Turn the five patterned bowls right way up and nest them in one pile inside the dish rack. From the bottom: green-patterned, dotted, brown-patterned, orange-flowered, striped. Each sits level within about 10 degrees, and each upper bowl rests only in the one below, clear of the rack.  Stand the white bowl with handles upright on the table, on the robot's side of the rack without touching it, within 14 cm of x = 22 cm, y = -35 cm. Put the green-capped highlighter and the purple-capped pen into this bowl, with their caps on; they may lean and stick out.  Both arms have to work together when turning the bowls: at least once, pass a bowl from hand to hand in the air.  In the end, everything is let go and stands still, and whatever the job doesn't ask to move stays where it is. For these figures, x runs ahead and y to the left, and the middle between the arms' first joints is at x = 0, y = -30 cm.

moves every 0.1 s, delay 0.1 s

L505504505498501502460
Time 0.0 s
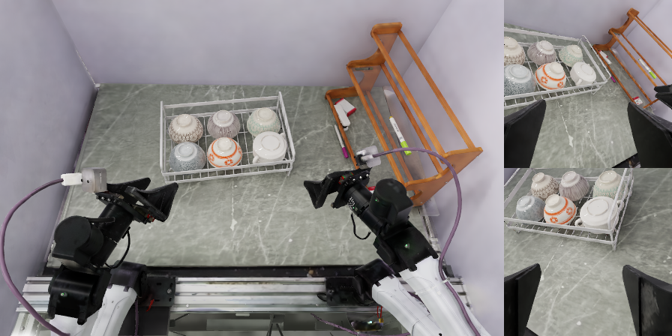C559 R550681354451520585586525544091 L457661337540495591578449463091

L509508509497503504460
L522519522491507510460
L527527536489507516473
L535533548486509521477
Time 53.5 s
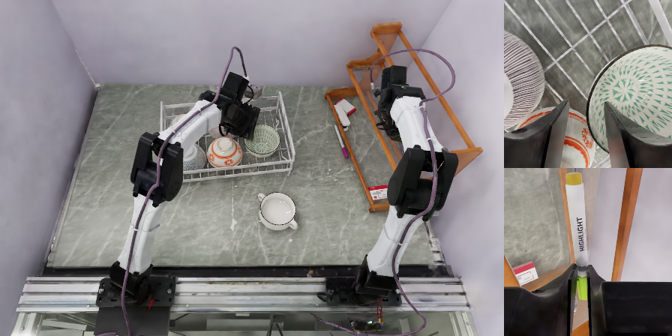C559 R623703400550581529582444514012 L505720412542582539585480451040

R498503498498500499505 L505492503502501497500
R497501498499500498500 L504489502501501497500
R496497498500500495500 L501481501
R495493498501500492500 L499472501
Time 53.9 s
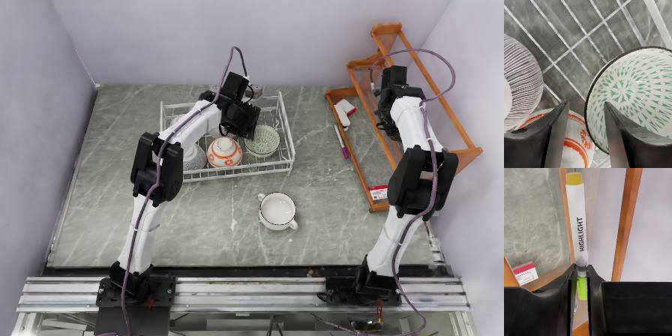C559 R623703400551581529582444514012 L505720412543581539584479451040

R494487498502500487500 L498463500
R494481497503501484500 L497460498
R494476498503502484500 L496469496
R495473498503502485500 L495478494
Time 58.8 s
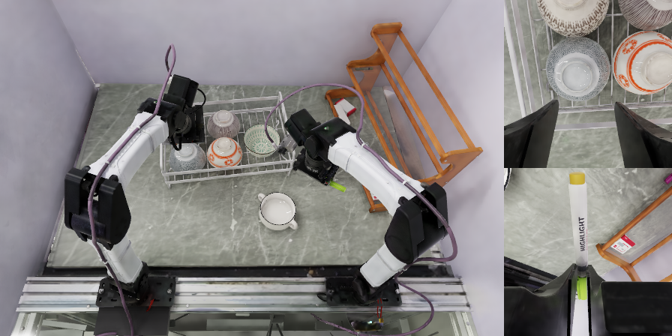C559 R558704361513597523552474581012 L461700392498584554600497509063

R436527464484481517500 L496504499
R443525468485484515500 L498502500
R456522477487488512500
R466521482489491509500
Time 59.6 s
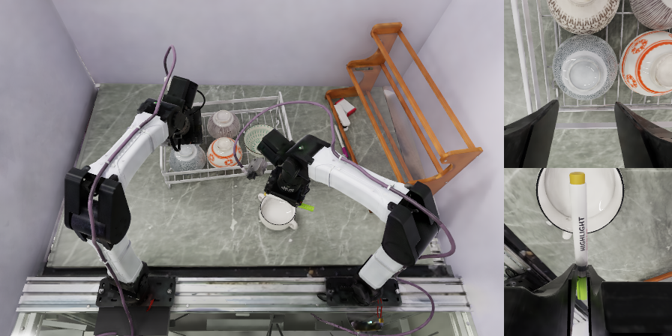C559 R538711348492599509536494593012 L459701391495584553599499511063

R490512494494496502500
R490512494494496501500
R492511495495497501500
R494507496497497501500
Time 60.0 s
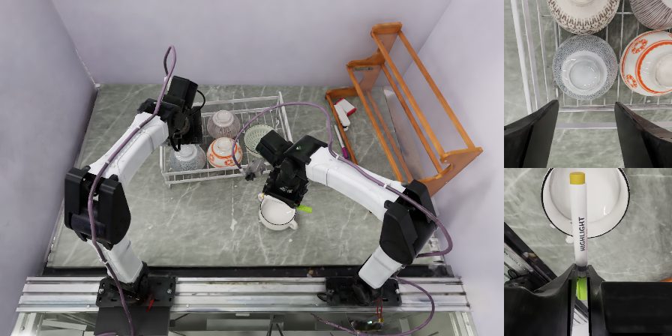C559 R536713348491599506535497594012 L459701391495584553599499511063

R497502498
hold
hold
hold
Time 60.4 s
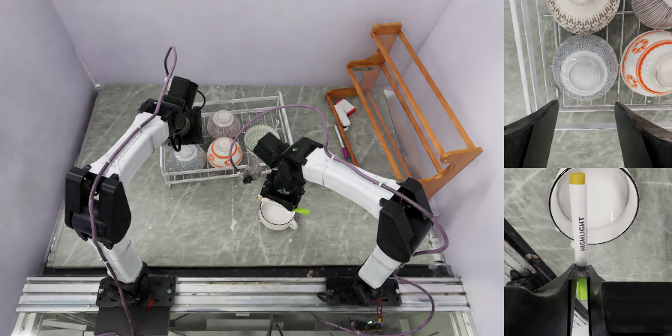C559 R535714347490599503533500594012 L459701391495585553599500511063

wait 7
R501499500500500498500 L500501501
R501500499499500496500 L499503503
R503502498498500491500 L497510506501499499500
R506504498496501487500 L496516510
R508506498495502482500 L495524514
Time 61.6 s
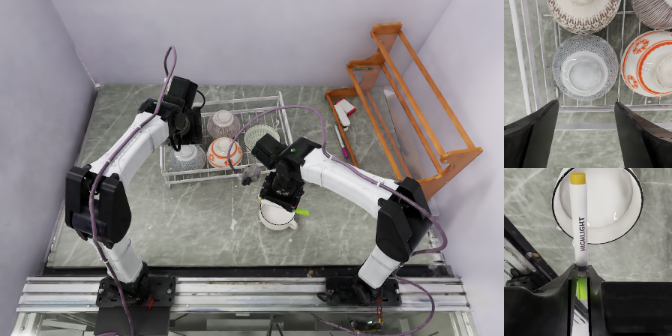C559 R534715346492600502531500595012 L459702392495585553599499512063

R511507497494503479500 L495531515
R514506495493503476500 L496532514501500500500
R515505494493503475500 L497529513
R515506495494503477500 L499522511
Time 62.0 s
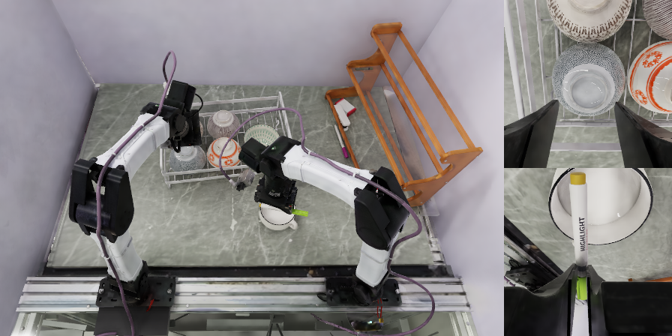C559 R535718346509600496531501595012 L457710395494586551599499514063

R514506496495503479500 L500518509
R510508497497503484500 L500514507
R506509499499503488500 L500511505
R504506500500503492500 L499509503
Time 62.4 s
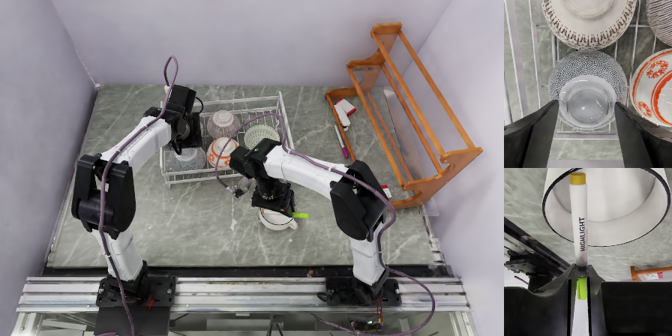C559 R536722345524597491532501595012 L457714397494585553599499514063

R502505502500502494500 L499508502
R500505503501502495500 L499507501
R499506504501502496500 L499507500
R499505503501502496500 L499507500
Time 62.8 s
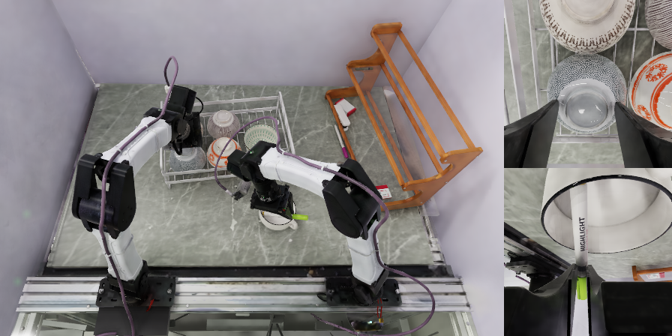C559 R536724344528596489532501595012 L457714398494584553599498514063

R498505504502502497500 L499507500
R496505505502501497500 L499506500
R496505505502501498500 L499503500
R496504505502501498500
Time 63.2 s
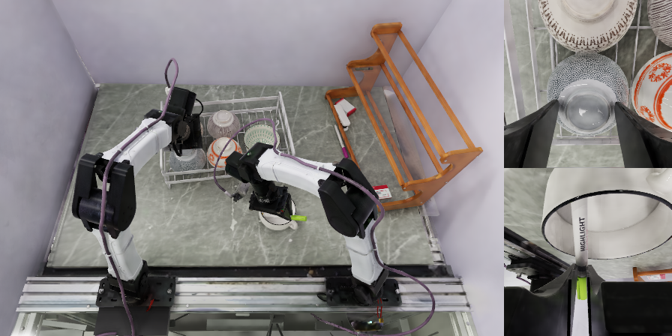C559 R535726344529595489533501595012 L457716398494584553599499513063

R496504505
R497502505
R497502505
R497501504
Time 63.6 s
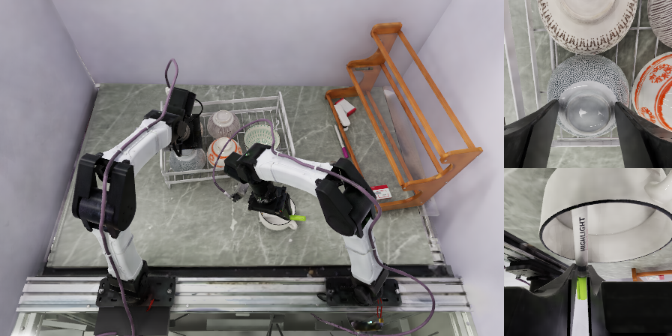C559 R535727345529595489532501595012 L457716398494584554599499513063

R498501504
R498501504
R498501503
R498501503
hold
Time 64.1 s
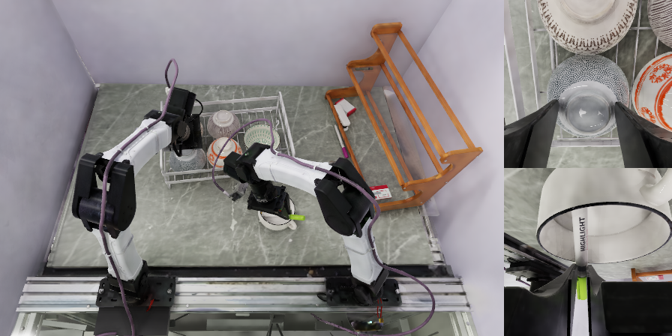C559 R534727345529595490533500594012 L457716398494584554599499513063

hold
hold
hold
hold
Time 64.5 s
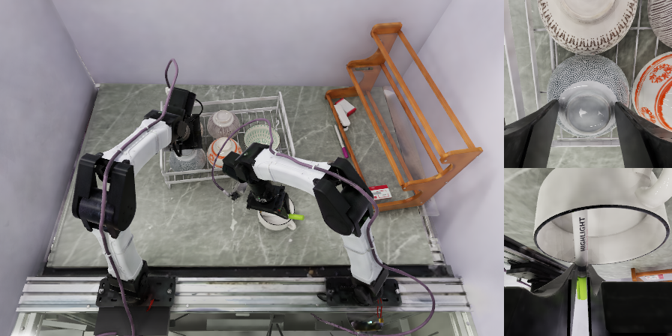C559 R534727346530595491534499594012 L457716398494584554599499513063

R501499499499500499523 L500500500499499500460
R501499499499500499523 L500499500500500500460
R501499499499500499519 L500500500499499500460
R503499498 L500502499499500500460
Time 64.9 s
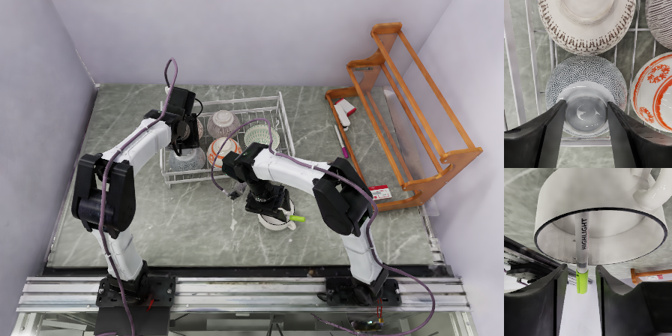C559 R534727346529595491534499594033 L457716398495584554599498513046

R503499498 L500501499499500500460
R503499498 L500501499499500500460
R503499498
R502494499500500502500 L501497499
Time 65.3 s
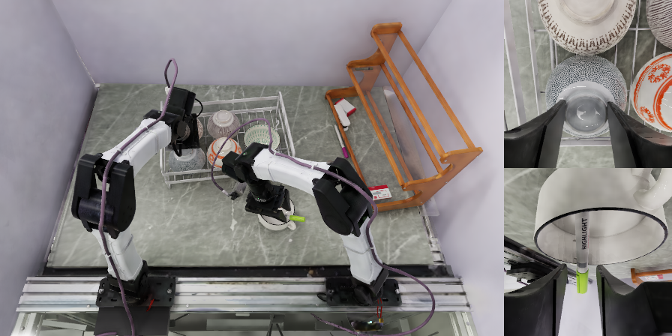C559 R534727346530595491534499594034 L457716398495584554599498513046

R501490499501500504500 L501492500
R500477501503501511500 L504480500
R498465502505502518500 L507469502
R492455510505505527500 L512454507
